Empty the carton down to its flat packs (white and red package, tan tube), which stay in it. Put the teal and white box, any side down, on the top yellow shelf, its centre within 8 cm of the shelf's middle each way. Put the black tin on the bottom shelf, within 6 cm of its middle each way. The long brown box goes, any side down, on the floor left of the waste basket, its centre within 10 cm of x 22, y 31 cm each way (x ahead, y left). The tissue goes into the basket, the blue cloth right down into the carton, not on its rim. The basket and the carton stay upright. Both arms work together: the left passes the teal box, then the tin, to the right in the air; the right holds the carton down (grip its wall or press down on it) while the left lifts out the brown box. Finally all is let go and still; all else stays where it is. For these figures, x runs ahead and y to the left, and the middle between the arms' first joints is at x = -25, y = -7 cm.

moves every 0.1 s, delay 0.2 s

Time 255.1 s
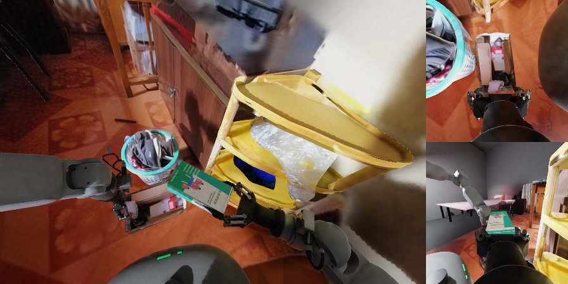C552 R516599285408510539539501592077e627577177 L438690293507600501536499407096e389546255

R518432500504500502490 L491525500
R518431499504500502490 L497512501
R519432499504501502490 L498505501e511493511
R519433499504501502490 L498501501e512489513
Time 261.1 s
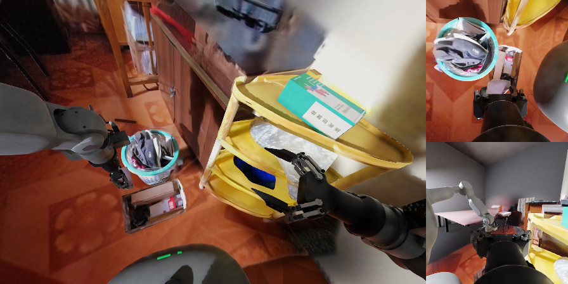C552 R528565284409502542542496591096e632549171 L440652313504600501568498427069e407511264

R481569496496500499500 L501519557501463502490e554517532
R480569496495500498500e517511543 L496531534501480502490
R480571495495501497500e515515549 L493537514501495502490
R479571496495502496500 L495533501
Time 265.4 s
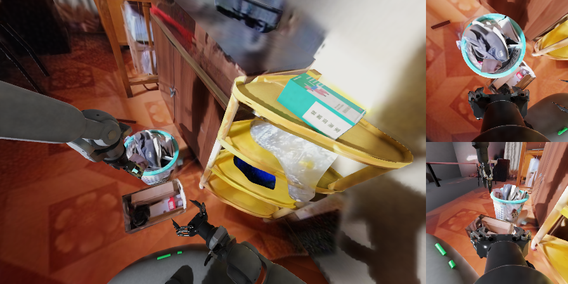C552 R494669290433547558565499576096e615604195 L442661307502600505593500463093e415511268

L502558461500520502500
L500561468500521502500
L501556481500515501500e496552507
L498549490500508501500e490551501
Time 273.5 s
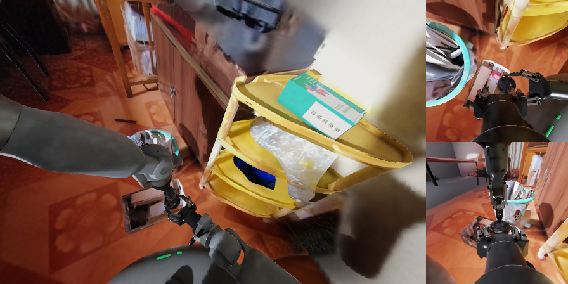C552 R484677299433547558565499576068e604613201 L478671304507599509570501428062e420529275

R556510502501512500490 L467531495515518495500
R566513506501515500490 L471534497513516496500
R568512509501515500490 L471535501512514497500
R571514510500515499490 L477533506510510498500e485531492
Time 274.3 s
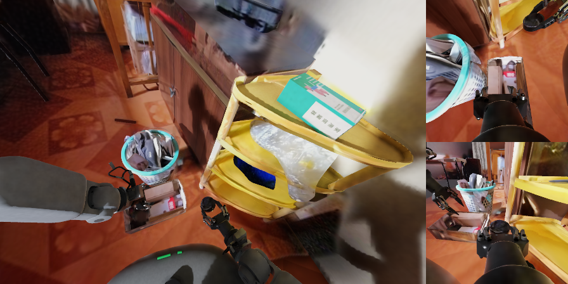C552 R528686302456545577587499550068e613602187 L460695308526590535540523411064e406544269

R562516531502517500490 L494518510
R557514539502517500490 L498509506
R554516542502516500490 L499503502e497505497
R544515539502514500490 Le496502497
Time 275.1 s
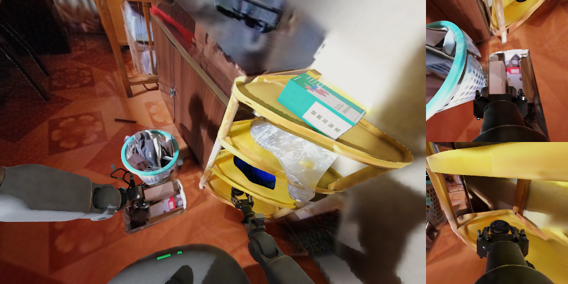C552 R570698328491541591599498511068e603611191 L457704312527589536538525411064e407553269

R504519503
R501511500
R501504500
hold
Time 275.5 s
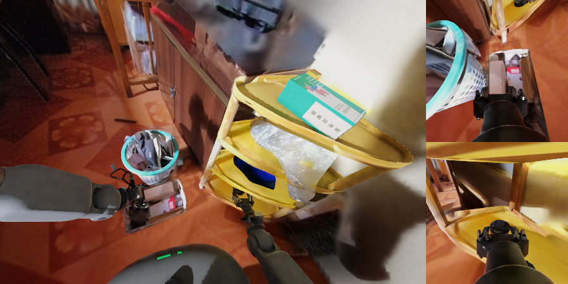C552 R574706331493541591600498508068e600615195 L457704312527589536538525411064e407553269

hold
hold
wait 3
R500499499500500500514
R500499499500500500512
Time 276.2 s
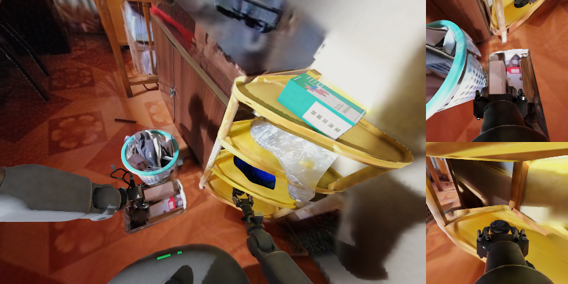C552 R574706331493541591600498508068e599615195 L457704312527589536538525411064e407553269

R501491492500500500510
R501482485
R490474473499498500500
R477467465498495500500
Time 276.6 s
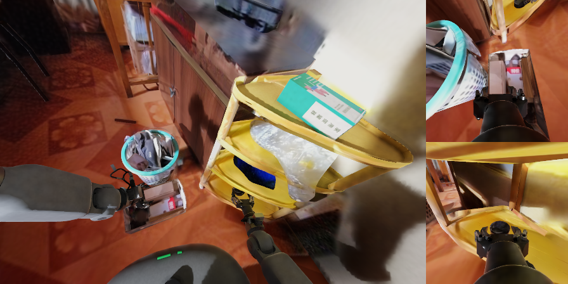C552 R574703328493541591600498508079e601612192 L457704312527589536538525411064e407553269

R458471462496492500500
R447476465495490499500
R438481469494490499500
R437486470493490499500
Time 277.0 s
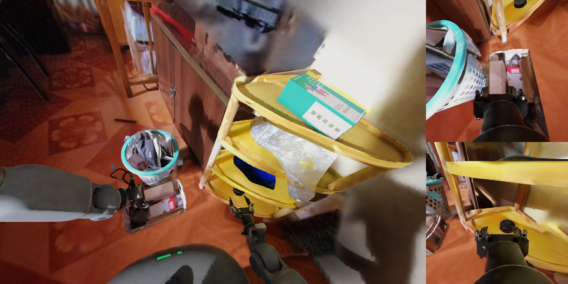C552 R560693313486546587598497518079e606605182 L457704312527589536538525411064e407553269

R432492478491491498500 L501503501
R430498484488493496500e475520503 L502506502
R426500496487495496500e460532512 L503508502
R426504501487497496500 L504509503
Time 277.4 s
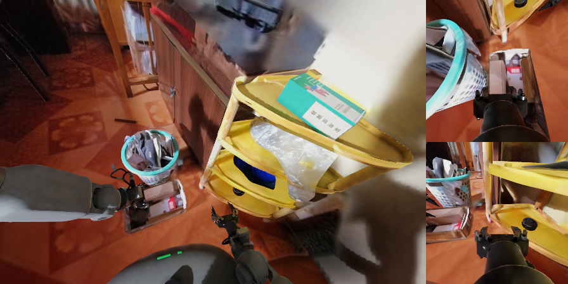C552 R535692303479560577595495530079e602608182 L457706312527589536538525411064e407554269

R428505504487497495500 L503509503
R430509502486496495500 L503507503
R445514507490497497500e474523555 L501505504
R459519510493498497500e491514561 L501504506
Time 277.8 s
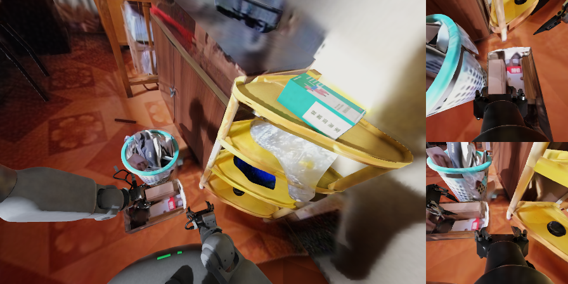C552 R507695304482576562593493536079e586620193 L458709313527589536538525411064e409557269

R482528513497498496500 L501504505e498507497
R490531515 L502505503e498508497
R497529511e500501528 L500505502
R497521510e504499529 L501505502
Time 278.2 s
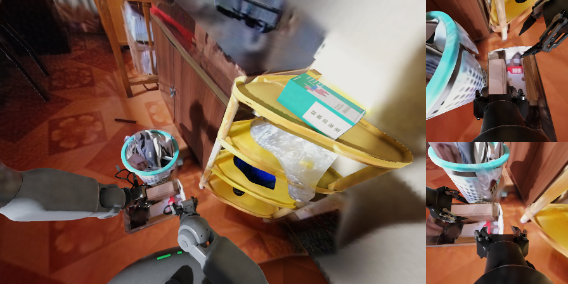C552 R496704310482580558593494537079e579625211 L458711314527589536538525411064e409559269

R501511505 L502503502
R503506499 L501501501
R501502498 L501499501
R502501498
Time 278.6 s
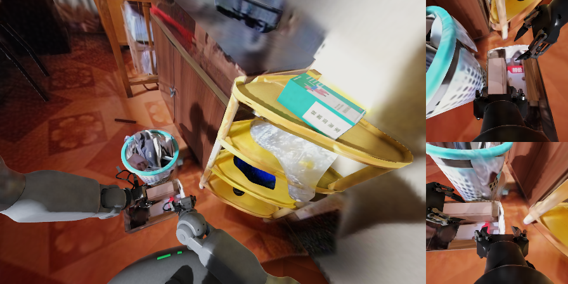C552 R495709313482580558593493537079e579626218 L458713314527589536538525411064e409561268

R502501499
hold
hold
hold
R500501499499499500460 L502501500499500499500
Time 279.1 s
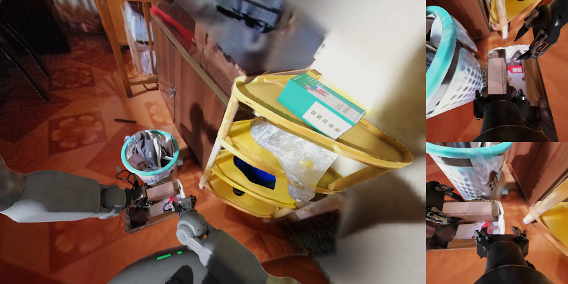C552 R495709313483580558593493537079e580625218 L458713314527589536538525411064e410561269

R500502499499499500460 L502503500497500498500
R500500501500500500460 L502505499495500498500
R499500501500500500460e510496518 L502506499494500498500
R499500501500500500462e512495522 L501505499495500498500
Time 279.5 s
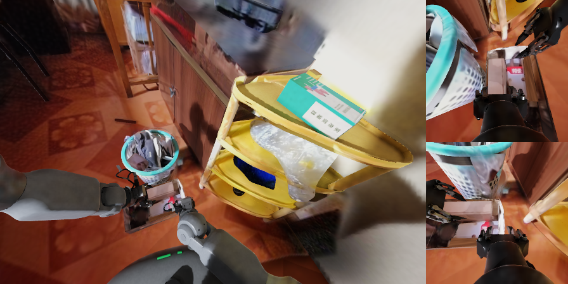C552 R495710312482580557592493538038e580625219 L459713314529590533539520410064e410561269

R502500502501499499476 L499504500497499499500
R501502498500500500494 L498502501
R500502497e505498509 L498502501e496503497
R500502497e505497510 L498501501e496503497
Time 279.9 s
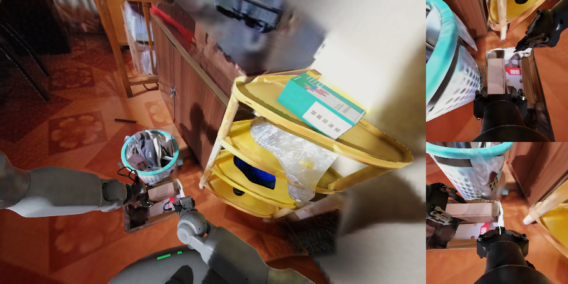C552 R495709313482580558592493538003e582624223 L460714314531591528539515409064e410562269

R500502498 L498501500
R500501498 L497501500
R500501498 L498501500
R500501498 L498501500
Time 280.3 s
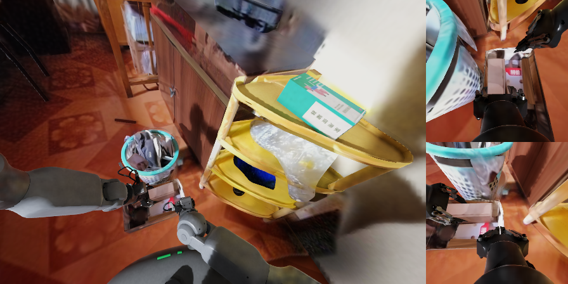C552 R495709313482580558592493538003e583624224 L460715314531591528539515409064e410563268

R500501498 L498500500
R500501498 L498500500
L498500500
hold
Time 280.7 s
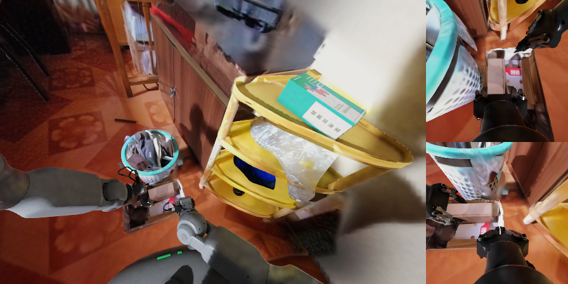C552 R495709313482580558592493538003e583624225 L460715314531591528539515409064e410563268

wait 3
L499500501500500500466
L499500502500500500466
L502500501500501499476
L503500501500501499481
L504489499500501499481
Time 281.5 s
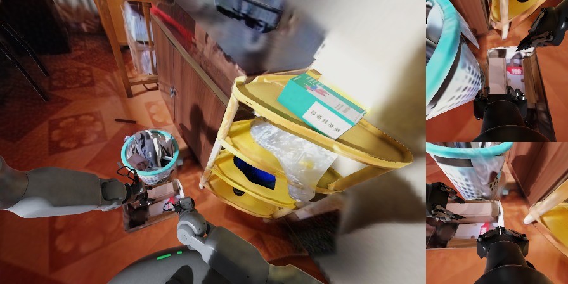C552 R495709313482580558592493538003e583624225 L459715314530591528540515409050e409562268

L505477496500500500481
L507465493
L511460487e478471492
L509456481e473469487
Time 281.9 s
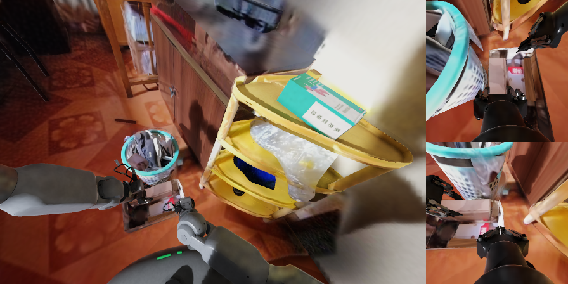C552 R495709313482580558592493538003e583624225 L457709314529591529540516410050e406557267

L510453478499501497490
L512463481499502497490
L509476486
L508489490
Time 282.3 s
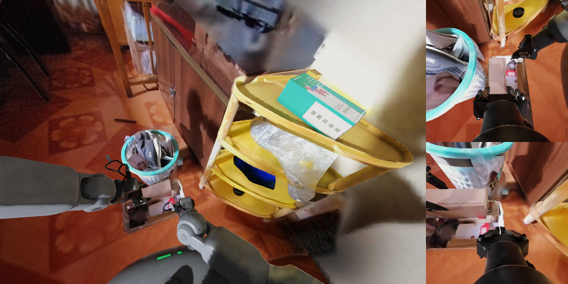C552 R495709313482580558592493538003e584624225 L457692309529591529540515410050e398545263

L507495496
L506498498
L505498498
L506498498
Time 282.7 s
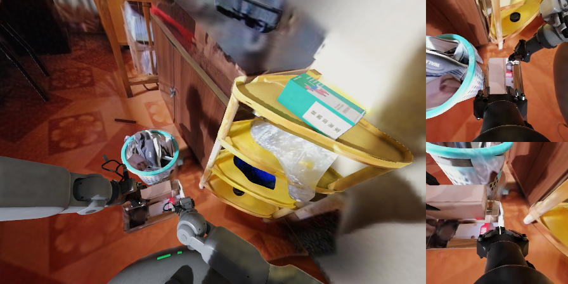C552 R495709313482580558592493538003e584624225 L458688306530591528540515409050e395542262

L506498498
L505498499
L504499500
L502499500
hold
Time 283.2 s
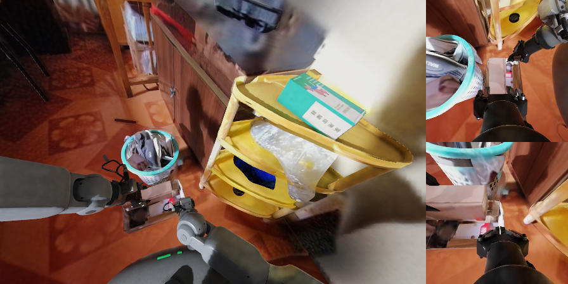C552 R495709313482580558592493538003e584624225 L459688306531591528539514409050e395541262

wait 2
R501500499499500500540 L491500498
R501500499499500500540 L481500497499501500490
R502488498501501500540 L459502493498501500490
R503478496502501500540e515494506 L445501493498502500490
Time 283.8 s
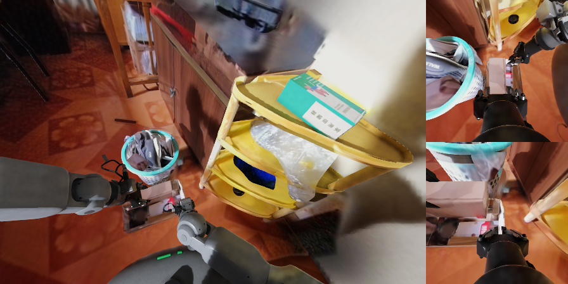C552 R495710311482581556592494538021e584623224 L458687305532591527538514409050e394541261

R508464486503501502540e527489501 L432502492497502500490e471495470
R515451483505501502540 L432501492497502500490e472498468
R525446483507503504525 L429501494497501500490
R532443491510504505511 L432500493497502500490
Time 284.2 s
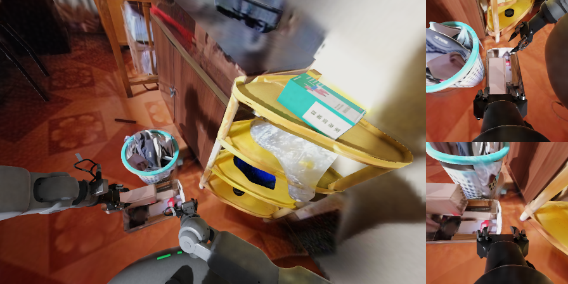C552 R499701306483580558593493537078e591621223 L437688300535591522534509406050e386538252

R540443496512505504500e549470486 L429501494497502501490
R540443495512505505500e547467487 L429502492497502501490e484507476
R539444493512505505500 L437519499e492524488
R540445492512506505500 L447536505499499501490
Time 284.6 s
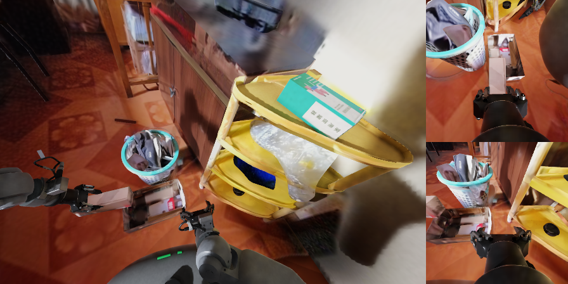C552 R512680300483570569595494530096e608611215 L411688296537592515529504404049e379538244

R541445496512506505500 L465543508
R543446497511506504500 L472543513
R548452507510507503500 L482534509
R551458514508508503500 L486526505e509531501
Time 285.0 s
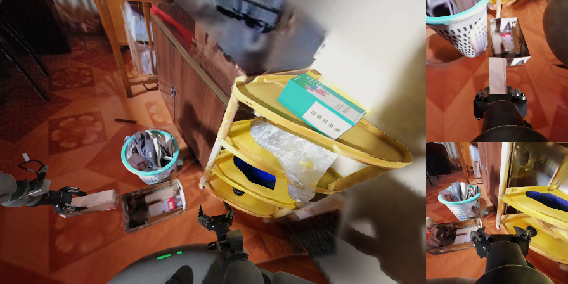C552 R531657296486556582598497519096e626593209 L394703298538592513529502404049e381553244

R555469526506510501500e522460504 L491519504e506524498
R554477534504511500500e516467506 L496517502
R554483541503512500500 L497509502
R553486543502511499500 L497503501
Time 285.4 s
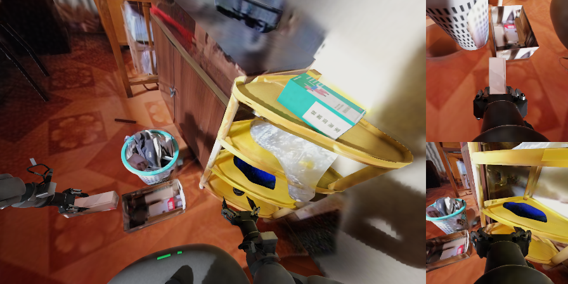C552 R550647302494550586600499507096e636577210 L391712299537592513529503404049e384563246

R546489538502510499500 L497500501
R539488534502508499500e504488507
R527492524502506500500
R519492518502504499500
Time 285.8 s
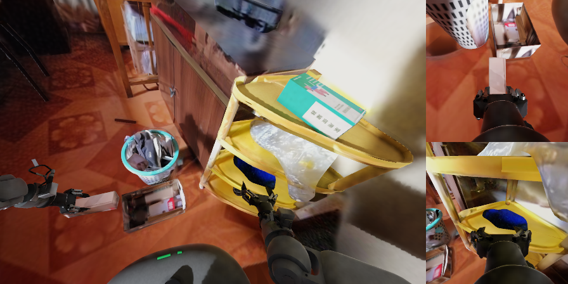C552 R570644316508551586600499492096e640568215 L391713299536592513529503404049e385565246

R508496509
R502495506
R500496503
R499496503
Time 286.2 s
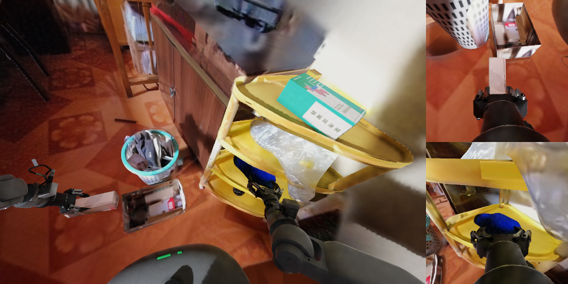C552 R577643321512550586599498487096e640567216 L391713299536592514529503404049e385565246

R499496503
R499497502
R499498501
hold
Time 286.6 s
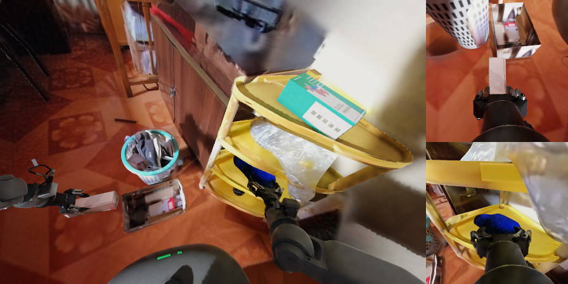C552 R577643321512549586599498487096e640567216 L391713299536592514529503404049e385565246

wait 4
R500499499500496495460 L499499500500500500530
R499498497499492489460 L499498500500500500530
R498499492497485478467 L497491499500500500523
R496497490497479471486 L495485498500500499507
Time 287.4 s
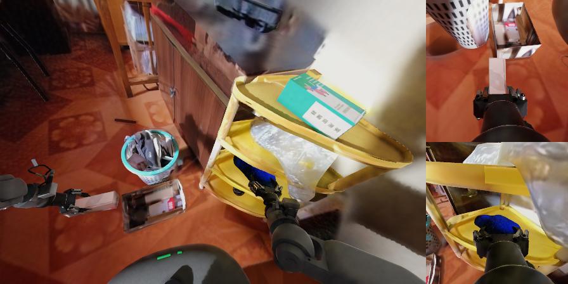C552 R576642322511548587599493491075e641565217 L390713299536592514529503404063e385564246

R495497488496476468495 L492473495500499497500
R494497488496475466500 L491464492500498494500
R493499489497475466500 L492462495501497491500
R492503489497475467500 L496467496501496489500
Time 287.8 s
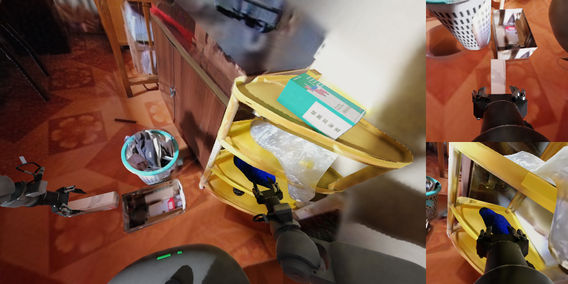C552 R574641317505548587581447525052e642556223 L386702298539591515531502405078e380559242

R496510494498477475500 L498476498501496491500e488498479
R500514500499479483500 L497484500501497494500e491501482
R508516507499485488500 L500492500501499497500
R508514510499490492500 L501498501
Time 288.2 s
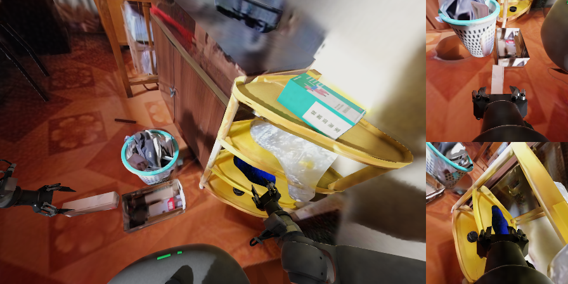C552 R570644314492550586544424548052e643550227 L384692296550585519537499407078e375555235

R505509514500495496500 L502500500
R504506515500498498500 L502499501
R502504516 L502500501
R502503516 L502500500
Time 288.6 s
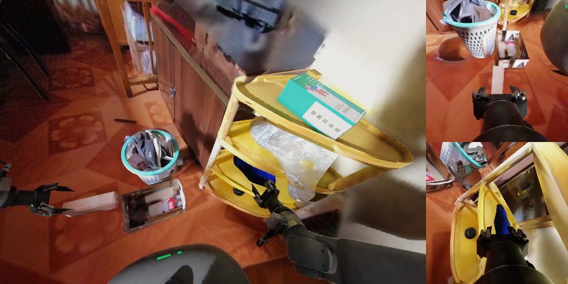C552 R571648319487551585533422552052e643548228 L384692297550584519537499407078e374555233

R501504514
R501504512
R501503506
R502501503
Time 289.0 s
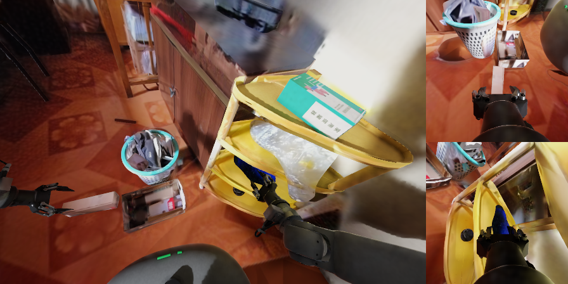C552 R571649324487551585533422552052e642552227 L384692297550584519537500407078e374555233

R502501501
R502501501
R502501500
R502501500
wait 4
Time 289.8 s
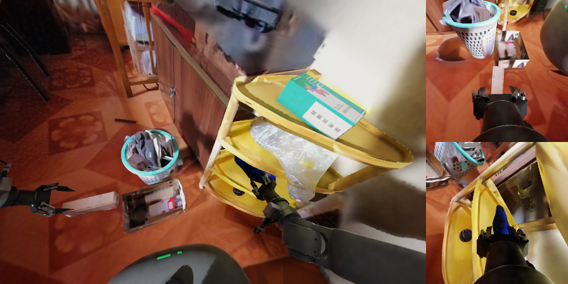C552 R572649325488551585533421552052e642553226 L384692297550584519537499407078e374555233

R507501500500504500460
R515500501500508500460
R510501501500505501460
R502500502500501501479
R501500502500500500491
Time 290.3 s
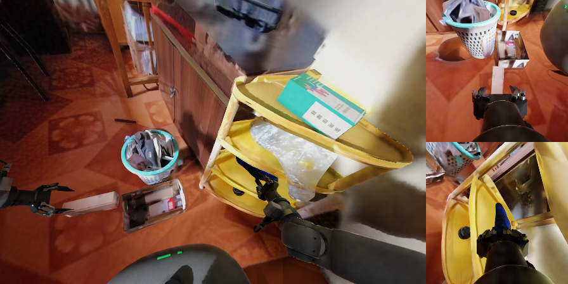C552 R575650325493551586537421550010e642554226 L384692297550584519537499407078e374555233

R501499502500500500491
R492492499502499500491
R482486497503499501491
R470480491504497503491
